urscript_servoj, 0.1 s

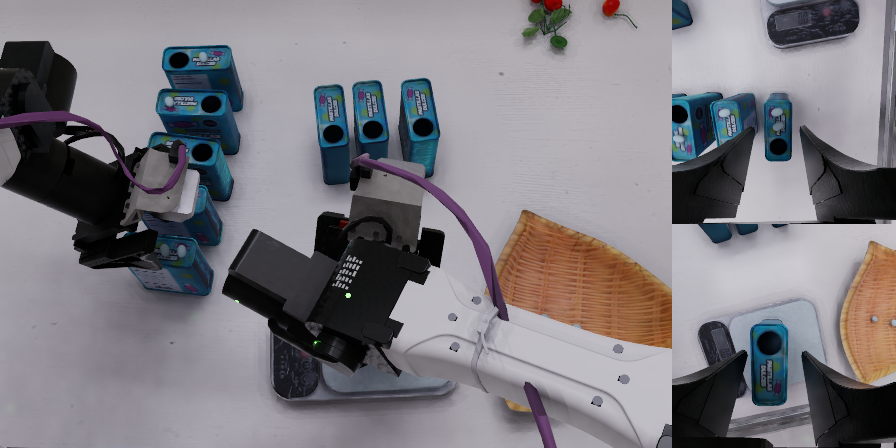R joints 63 110 91 -61 40 71, 243 8 126, 64 -16 -75, -19 -98 5, 61. L joints 1 97 77 -75 40 98, 287 234 132, -6 -64 -77, -100 8 1, 53. Camera 1 13 855, 39 5 -92, 4 -100 -4
servoj([1.1075, 1.9190, 1.5837, -1.0582, 0.6969, 1.2312]) # right
rq_move(77) # right
servoj([0.0179, 1.6972, 1.3367, -1.3167, 0.6898, 1.7126]) # left
rq_move(100) # left

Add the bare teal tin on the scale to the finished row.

servoj([1.1044, 1.9105, 1.5792, -1.0297, 0.6974, 1.2270]) # right
rq_move(74) # right
rq_move(103) # left
